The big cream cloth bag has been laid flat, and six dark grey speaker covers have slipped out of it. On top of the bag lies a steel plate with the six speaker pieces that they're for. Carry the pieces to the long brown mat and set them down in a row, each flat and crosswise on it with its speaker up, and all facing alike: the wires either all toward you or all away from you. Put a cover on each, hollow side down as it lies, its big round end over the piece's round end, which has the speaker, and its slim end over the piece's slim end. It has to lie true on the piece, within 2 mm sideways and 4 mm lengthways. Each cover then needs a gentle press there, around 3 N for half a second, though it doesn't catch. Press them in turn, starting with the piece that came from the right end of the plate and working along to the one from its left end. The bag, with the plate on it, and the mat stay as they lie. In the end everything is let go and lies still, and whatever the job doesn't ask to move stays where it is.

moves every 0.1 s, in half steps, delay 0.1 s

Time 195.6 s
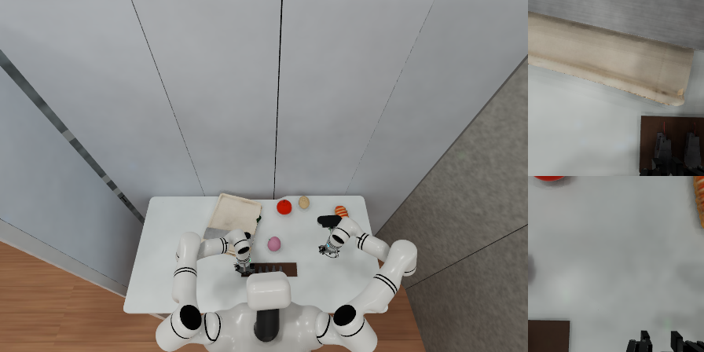C557 R568824353500600510600500500028e604719312 L476849338500600494600500506015e433739327

L502510498
L500510498
L500508498
L500506498e501514494
L500504500e501514494
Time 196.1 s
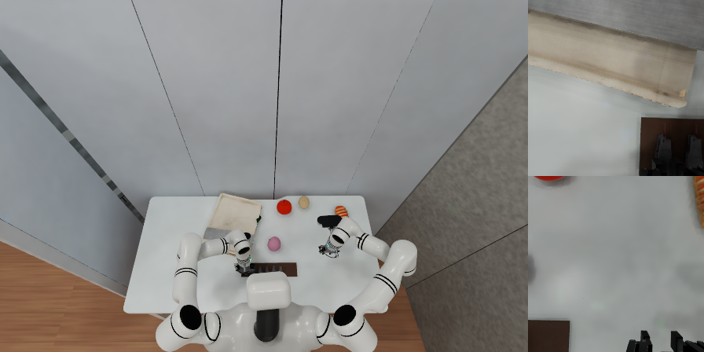C557 R568824353500600510600500500028e604719312 L476851338501600494600499506015e433740326

L498504498
hold
L500502498
L500504498
hold
hold
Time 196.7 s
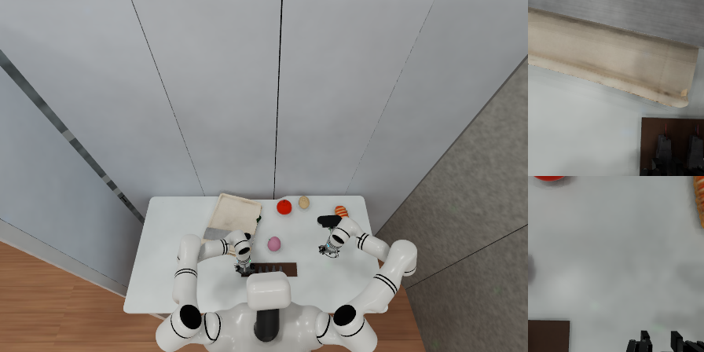C557 R568824353500600510600500500028e604719312 L476851338501600493600500507015e433741325

hold
hold
L500500500500502500514
L500500500500502500508
L500500500500500500505
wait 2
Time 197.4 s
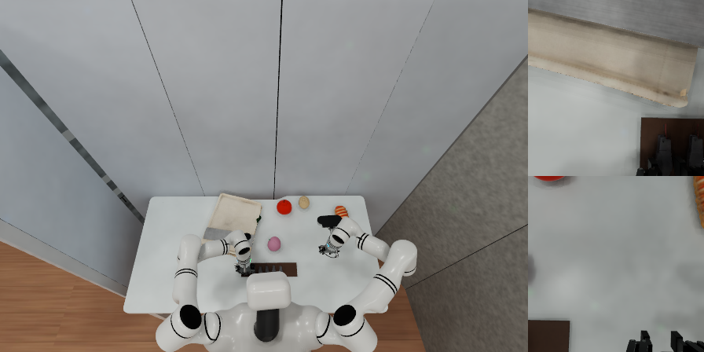C557 R568824353500600510600500500028e604719312 L476851338501600493600500506023e433741325

hold
L500494500
L500490500
L498488504
L499486506
L499490508506500501478
L499494510508498501478
